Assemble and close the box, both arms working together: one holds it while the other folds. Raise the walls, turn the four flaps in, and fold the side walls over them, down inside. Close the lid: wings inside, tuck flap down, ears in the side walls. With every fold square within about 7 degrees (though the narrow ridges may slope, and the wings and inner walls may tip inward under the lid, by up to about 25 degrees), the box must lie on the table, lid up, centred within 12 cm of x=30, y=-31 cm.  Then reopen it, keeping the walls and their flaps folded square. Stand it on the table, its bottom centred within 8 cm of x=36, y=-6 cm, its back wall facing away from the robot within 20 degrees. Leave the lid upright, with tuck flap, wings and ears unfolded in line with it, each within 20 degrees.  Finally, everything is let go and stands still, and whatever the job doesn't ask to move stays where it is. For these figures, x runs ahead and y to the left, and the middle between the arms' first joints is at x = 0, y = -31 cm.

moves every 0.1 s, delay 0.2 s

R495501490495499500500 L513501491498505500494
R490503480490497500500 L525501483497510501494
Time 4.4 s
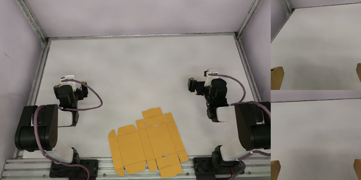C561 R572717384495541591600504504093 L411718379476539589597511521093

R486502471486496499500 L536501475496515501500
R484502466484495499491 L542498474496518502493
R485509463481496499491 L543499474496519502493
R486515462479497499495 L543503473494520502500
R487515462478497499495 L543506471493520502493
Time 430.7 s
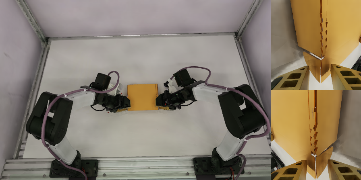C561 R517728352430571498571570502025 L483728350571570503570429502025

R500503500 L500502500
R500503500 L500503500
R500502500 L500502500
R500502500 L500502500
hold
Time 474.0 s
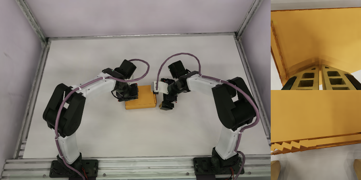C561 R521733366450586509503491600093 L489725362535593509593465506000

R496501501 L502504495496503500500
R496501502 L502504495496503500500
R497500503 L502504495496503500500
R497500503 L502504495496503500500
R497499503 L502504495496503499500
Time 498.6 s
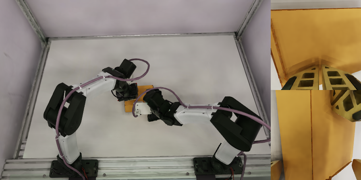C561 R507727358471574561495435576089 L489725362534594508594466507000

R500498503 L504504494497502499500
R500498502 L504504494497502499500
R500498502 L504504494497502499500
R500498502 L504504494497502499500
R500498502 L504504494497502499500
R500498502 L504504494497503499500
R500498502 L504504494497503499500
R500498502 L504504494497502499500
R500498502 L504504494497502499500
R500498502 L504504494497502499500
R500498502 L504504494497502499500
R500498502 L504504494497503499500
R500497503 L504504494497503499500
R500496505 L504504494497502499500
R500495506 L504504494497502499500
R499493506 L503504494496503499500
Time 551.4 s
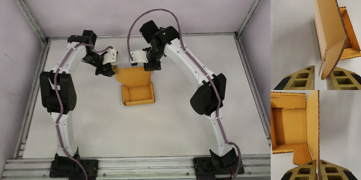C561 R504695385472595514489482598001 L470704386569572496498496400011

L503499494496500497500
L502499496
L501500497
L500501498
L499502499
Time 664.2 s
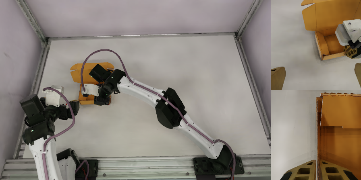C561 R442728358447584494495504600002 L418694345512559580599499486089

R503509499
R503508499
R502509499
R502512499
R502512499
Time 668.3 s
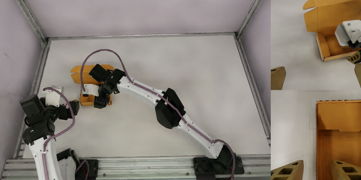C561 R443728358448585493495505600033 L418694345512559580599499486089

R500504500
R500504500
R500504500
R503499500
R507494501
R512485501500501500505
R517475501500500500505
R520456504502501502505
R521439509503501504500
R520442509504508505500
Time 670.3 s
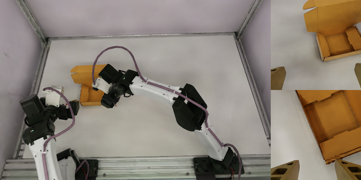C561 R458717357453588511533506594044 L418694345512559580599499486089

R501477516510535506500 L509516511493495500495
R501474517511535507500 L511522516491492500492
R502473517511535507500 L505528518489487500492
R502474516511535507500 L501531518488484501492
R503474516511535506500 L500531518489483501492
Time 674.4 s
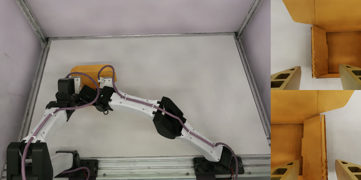C561 R459724365498579561600500504044 L425717362499578563600498505047

R500511512
R501513512
R501512512
R500510510
R500507509
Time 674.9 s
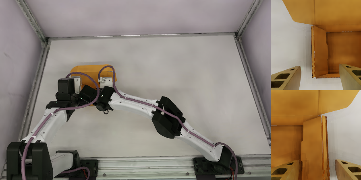C561 R459726367498579562600500504044 L425717362499578563600498505047

R500506507
R500505507
R500504507
R500504506
R500503504
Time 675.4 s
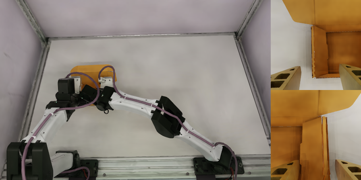C561 R459728368498578562600500504044 L425717362499578563600498505047

R498502501
R498502498
R498501497
R499501498
R499501498
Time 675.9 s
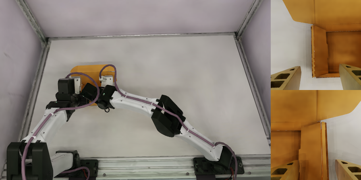C561 R459728370497578562600501504044 L425717362499578563600498505047

hold
R501501501499500499500
R503501504
R503501505
R504499505500500498495
R504498506500501498495
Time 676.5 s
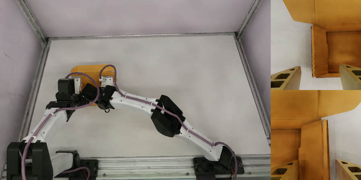C561 R459729370497579561600500505044 L425717362499578562600498505047

R504498505501501498495
R504497505501501498495
R505495504501501498495
R506495504501501498495
R506495504501501498495
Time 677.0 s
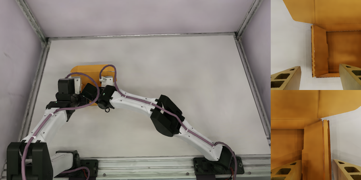C561 R459731370497579561600500505036 L425717362498578562600498505047

R505495504501501498495
R505495504501501498495
R504495503501501498495
R503496502501501499495
R502498501501500499495
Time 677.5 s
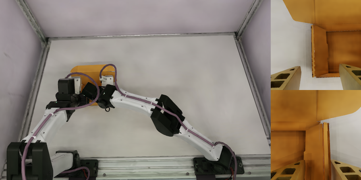C561 R459730371497579561600500505028 L425717362498578562600498505047

R502500500500500499495
R502500500500500499495
R501500500500500499495
R501500501500500500495
R500500501500500500495
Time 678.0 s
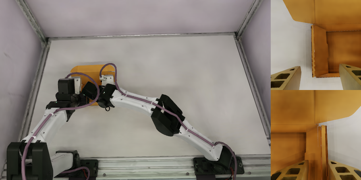C561 R460729372498579561600499505020 L425717362498578562600498505047

R499500501500500500495
R499500500500500500495
R499500500500500500495
R499500500500500500495
hold
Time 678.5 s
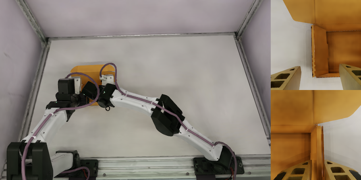C561 R460729372499579561600498505010 L425717362498578562600498505047

hold
hold
hold
R500500499500500500508
hold
hold
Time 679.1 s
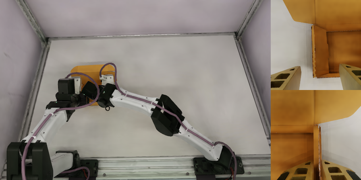C561 R460729372499579561600498505007 L425717362498578562600498505047

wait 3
L498505504499500501500
L497511507
L497516510
L498520511
L498521511
L497520511
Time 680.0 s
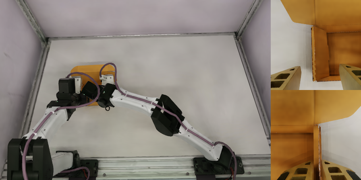C561 R460729372499579561600498504007 L425719363498578562600498505047

L497515509
L497513508
L497513508
L497514507
L497515507
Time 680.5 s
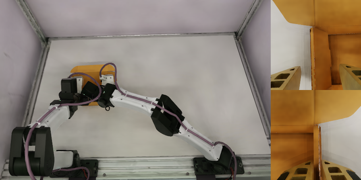C561 R460729372499579561600498504007 L425723367498578563600498505047

L497514506
L497515507
L497513505
L497511504
L497508502
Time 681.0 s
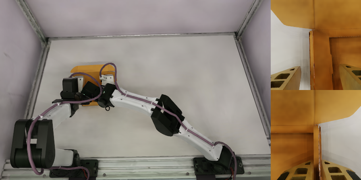C561 R460729372499579561600498504007 L425726369498578563600498505047

L496508501
L497509500
L497509500
L498508499
L498505499
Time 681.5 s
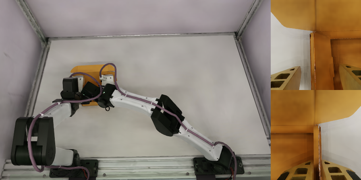C561 R460729372499579562600498504007 L425727370498578563600498505047

L499502500
hold
hold
hold
hold
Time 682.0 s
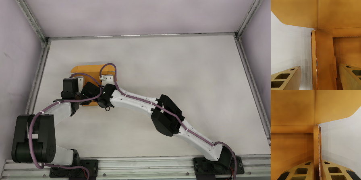C561 R460729372499578562600498504007 L425728370498578562600499505047

L499501500499500500495
L497503500499500501495
L496503501499500501495
L496501501500500501495
L497500502501500501495
L498499503501500501495
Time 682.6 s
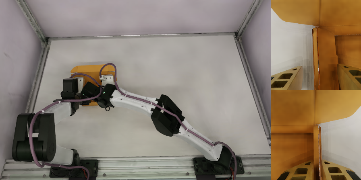C561 R460729372499578562600498504007 L424730369497579561600500505041

L499499502501500501495
L499499501500500500495
L499499501501500500495
L499499501501500500495
L500499501501500500495
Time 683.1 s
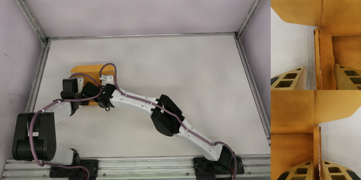C561 R460729372499578562600498504007 L423730370497579561600500504032

L500499500500500500495
L500500499500500500495
L500500499500500500495
L500500499500500500495
L500500499500500500495
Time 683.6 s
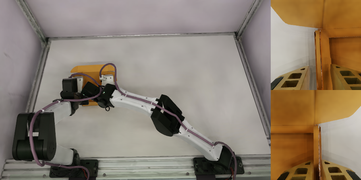C561 R460729372499578562600498504007 L423730370497579562600501504023

L500500500500500500495
L500499500500500500495
L500499500500500500495
L500499500500500500495
L500499500500500500495
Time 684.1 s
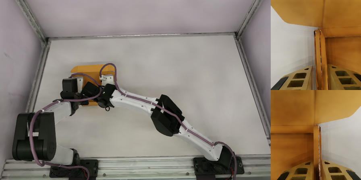C561 R460729372499578562600498504007 L423730370497579562600501504015

L500499500500500500495
hold
hold
hold
hold
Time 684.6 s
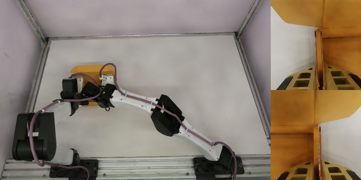C561 R460729372499578562600498504007 L423730370497579562600501504007

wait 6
R500500500500500500514
R500500500500500500505
R500498502
R496492506504501502495
R497492507504501502500
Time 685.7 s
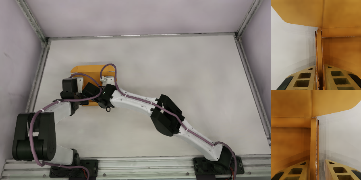C561 R461731370500581559600496505014 L423730370497579562600501504007

R497492506504501502500
R497492506504501502500
R498493506504501502520
R498493506504501501520
R498493505503501502512
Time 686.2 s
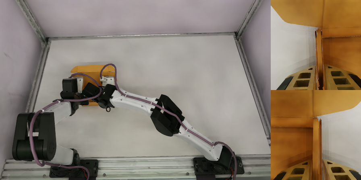C561 R461731370500581559600496506016 L423730370497579562600500504007

R497494504503501502500
R497495503
R496495503
R497496502
R498497501
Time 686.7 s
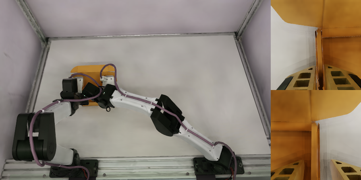C561 R461731371501579561600496505032 L423730370497579561600500504007

R498497500
R499498500
R499498500
R499498500
R500498500
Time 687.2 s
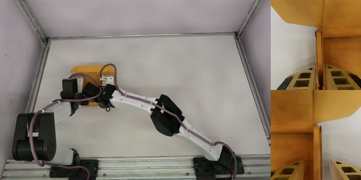C561 R460730372500579561600497504032 L423730370497579561600500504007

R500498500
R500498500
R500498500
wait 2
R499498500
R500494496
R500489492
R500482486
R501478480
R507477474498500497500
R510477467498499496500
R520480469495496501500
R529484474493494506500
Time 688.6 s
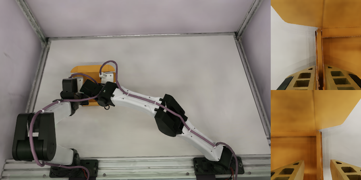C561 R459720370496577563600503503032 L423730370497579561600500504007

R531486481492492513505
R520483489492491521505
R512486501491488528500
R505491507489485532500
R501494511488482535500
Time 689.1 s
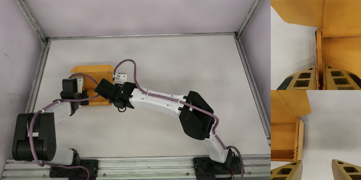C561 R475710361486581558599513507036 L423730370497579561600500504007

R497493511488480536500
R494490508489478538500
R493486506490476539500
R487485508491475540500
R483484512491475541500
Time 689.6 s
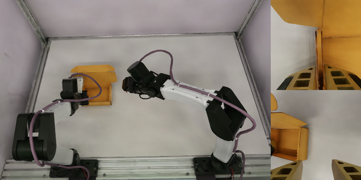C561 R485706369451575544586550511036 L423730370497579561600500504007

R479485514492475541500
R479492513491474540500
R481504512488474538500
R484506512486474538500
R480500513489476536500
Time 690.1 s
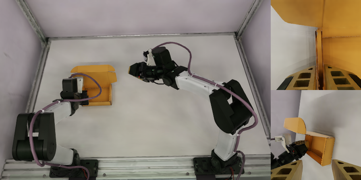C561 R486699381416547527552584517036 L423730370497579561600500504007

R476493515493478534500
R473491514496479531500
R475495513496480529500
R478501506497484520500
R482506498498487512500
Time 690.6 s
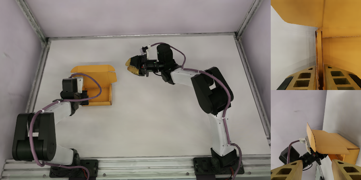C561 R480699392401513509514599510036 L423730370497579561600500504007

R488507491499490505500
R491508490500491503500
R494517490499493501500
R494522490498493500500
R494523490499493499500
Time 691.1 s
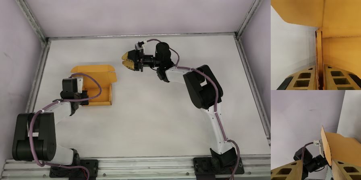C561 R476695396400499503499600509036 L423730370497579561600500504007

R494524490499493499500
R495523491499494499500
R495518493499495499500
R496509494500497500500
R498500497
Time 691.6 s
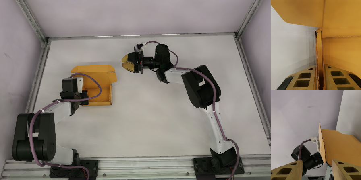C561 R475699394400499499499600507036 L423730370497579561600500504007

R499496500
R500497501
R501499502
hold
hold
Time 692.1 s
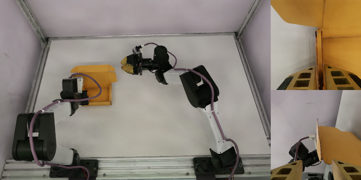C561 R474700393400499496498600508036 L423730370497579561600500504007

R491502499493501500500
R481503496487502501500
R473504496485501501500
R472506498485502500500
R477507503487503499500
R487506507490504499500
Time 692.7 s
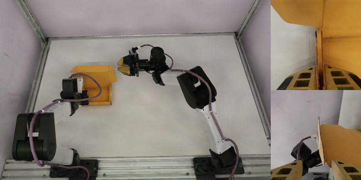C561 R469700390400497494497600500036 L423730370497579561600500504007

R490507509492505498500
R491509508492505498500
R489511506493504497500
R488512505493503497500
R488512505493503497500
